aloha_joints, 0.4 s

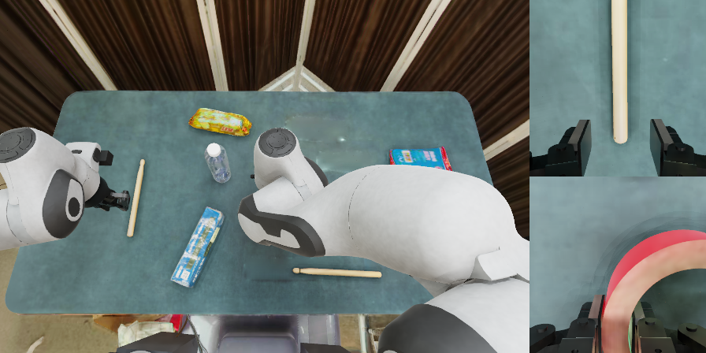R joints -4 23 25 -133 -19 151 78, 469 -43 45, -3 0 -100, -100 -7 3, 15. L joints 16 -5 -2 -153 0 148 -34, 402 353 124, 0 -1 -100, 6 -100 1, 38. Camera 220 -35 847, 37 2 -93, 7 -100 1
[0.284, -0.079, -0.035, -2.671, -0.008, 2.589, -0.593, 0.45, -0.062, 0.398, 0.440, -2.318, -0.328, 2.636, 1.359, 0.18]

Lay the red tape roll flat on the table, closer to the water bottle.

[0.284, -0.079, -0.035, -2.671, -0.008, 2.589, -0.593, 0.45, -0.020, 0.453, 0.397, -2.283, -0.380, 2.677, 1.404, 0.00]
